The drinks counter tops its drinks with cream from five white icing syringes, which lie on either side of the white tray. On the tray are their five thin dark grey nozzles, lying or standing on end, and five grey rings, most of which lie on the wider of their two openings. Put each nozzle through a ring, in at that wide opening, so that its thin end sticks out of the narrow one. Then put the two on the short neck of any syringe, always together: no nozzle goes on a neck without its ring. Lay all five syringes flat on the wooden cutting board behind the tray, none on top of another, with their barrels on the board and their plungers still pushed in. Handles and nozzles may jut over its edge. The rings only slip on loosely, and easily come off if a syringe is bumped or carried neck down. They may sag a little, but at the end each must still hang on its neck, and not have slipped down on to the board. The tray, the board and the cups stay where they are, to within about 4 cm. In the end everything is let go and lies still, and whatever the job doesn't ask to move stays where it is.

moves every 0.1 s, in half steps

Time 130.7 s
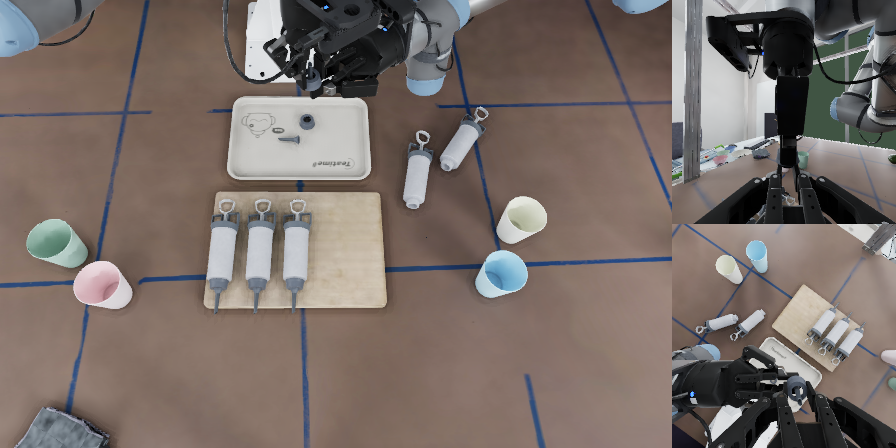C566 R494631370500600500421500438033 L493634369421500439439500579019

R501488498500502500510
R499480497500502500510
R499472497502502501510
R499466497
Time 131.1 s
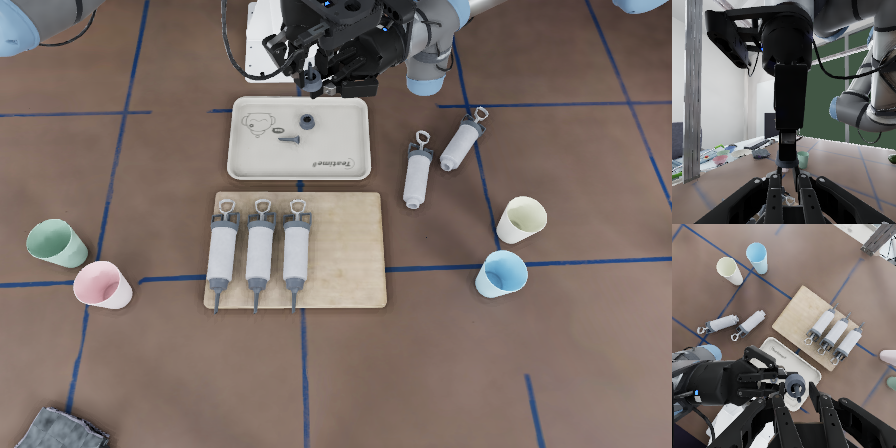C566 R494629369500600500421500439042 L493634369421500439439500579019

R498472499
R500480500
R500488500
R500494500
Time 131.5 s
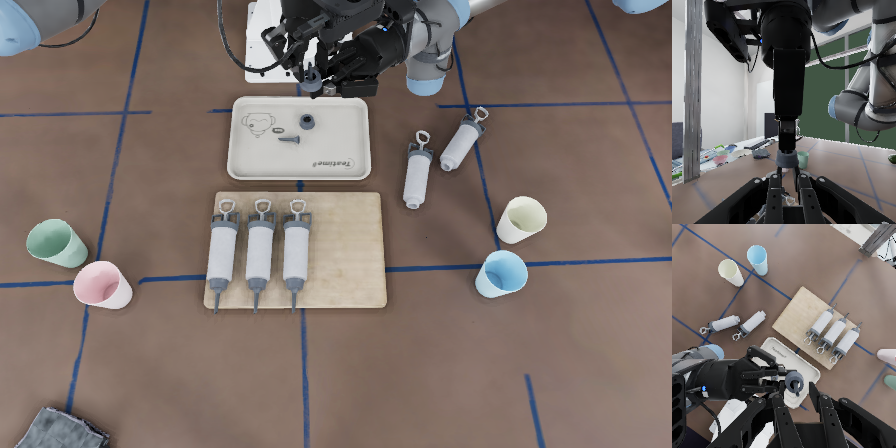C566 R494626369500600500421500439042 L493634369421500439439500579019

hold
hold
hold
R500500500500500500460
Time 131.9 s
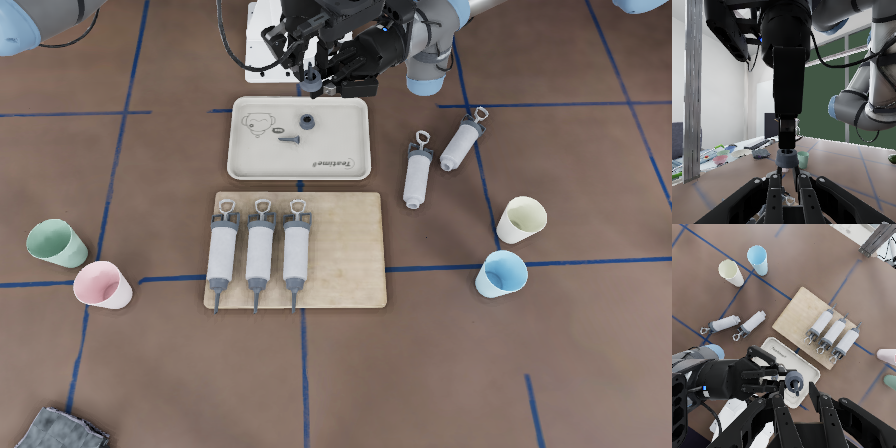C566 R494626369500600500421500439042 L493634369421500439439500579019

R500500500500500500460
R500500500500500500460
R500502500
R500500500500500500468
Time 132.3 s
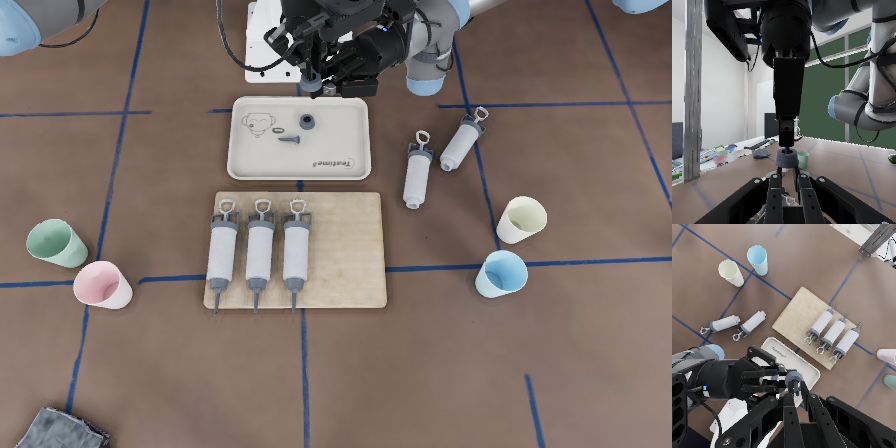C566 R494626369500600500421500439011 L493634369421500439439500579019

R500500500500500500484
R500500500498500499495
R500500500498500499495
R500500500498500499495
hold
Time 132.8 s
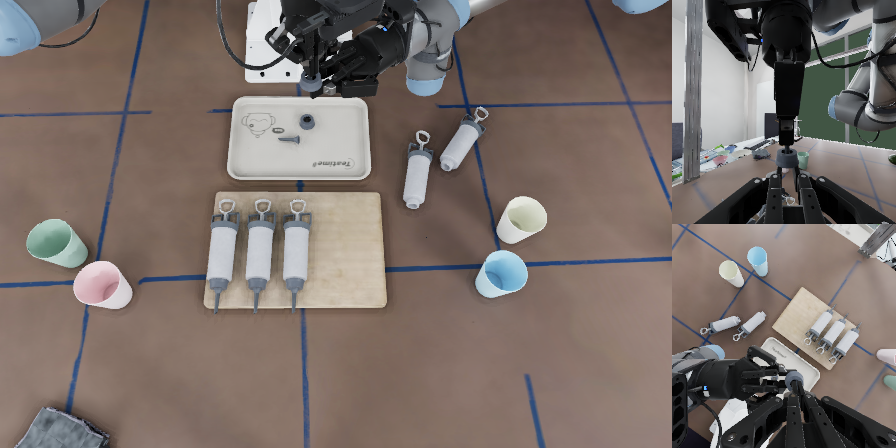C566 R494626369500600500421500439006 L493634369421499439439500579019

hold
hold
L500502500501500498514
R499500502 L500500500501500498506
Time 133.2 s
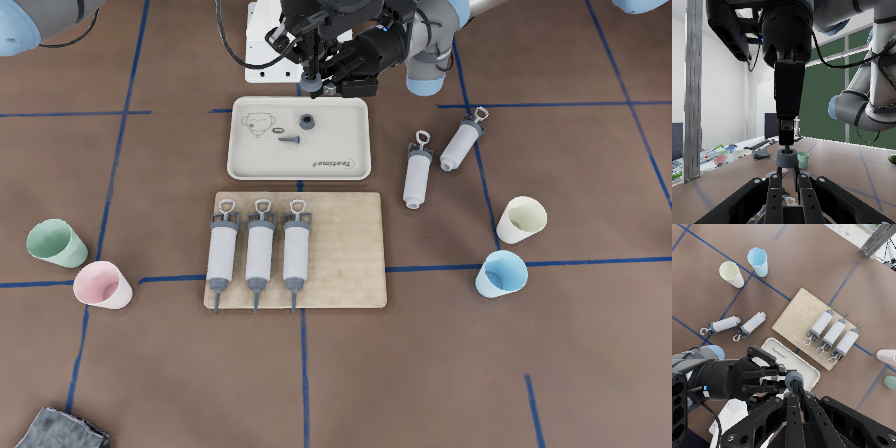C566 R494626369500600499421500439006 L493634369421500439439500579019

L500500500501500498506
R499500502 L500500500500500500506
R499490502
R499480502
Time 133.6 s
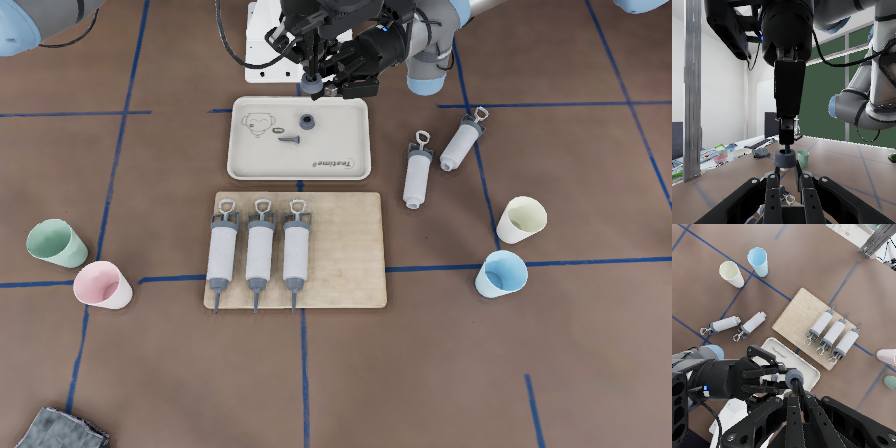C566 R494626369500600500421500439006 L493634369421500439439500579025

R500458500
R501436498
R502418497
R502408497 L500500500
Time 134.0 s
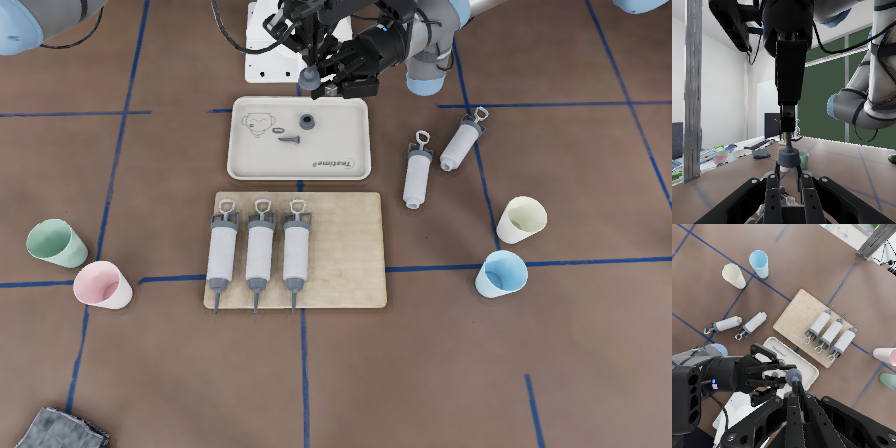C566 R494620370500600500421500439006 L493634369421500439439500579025

R497402501 L509504505
R495400504 L516510512
R491416511 L537526524504500498500
R488432516 L557538537508500495500
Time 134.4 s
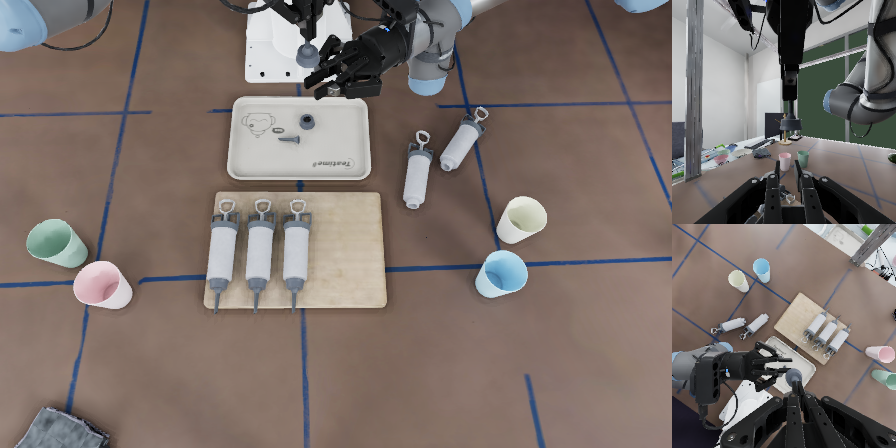C566 R493609370500600500421500439006 L495636370421500438438500579025

R490454513 L575552531527500486500
R493470508 L588562520544498477500
R496482502 L601574502568494464500
R499490502 L613582486589490453500
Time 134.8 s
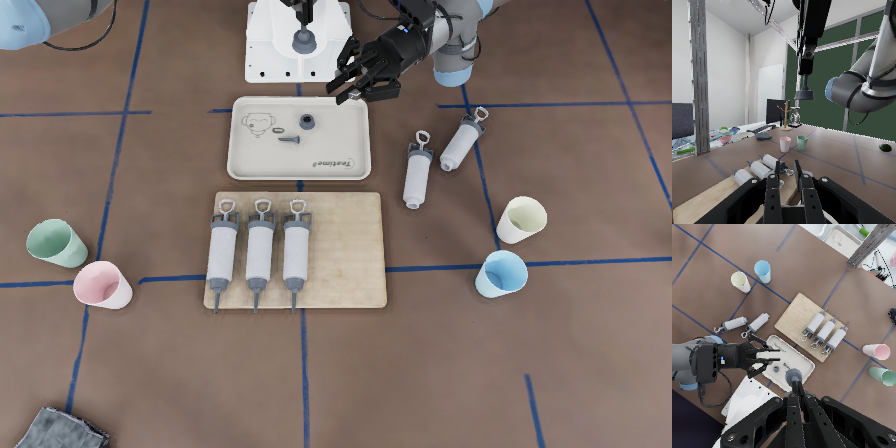C566 R492604372500600500421500439006 L504643372422517440438493578025

R500494500 L625588475601482444500
L632594470610474438500
L638596468611466431500
L642594469610460429500
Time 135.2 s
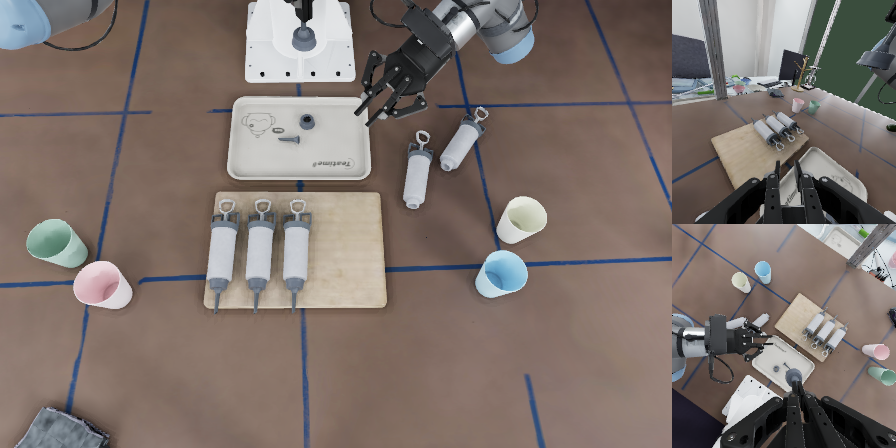C566 R492604372500600500421500439006 L518655368437560451428479566025

L647592469608452425500
L649588470605448423500
L640584472596446422500
L635580474587446421500
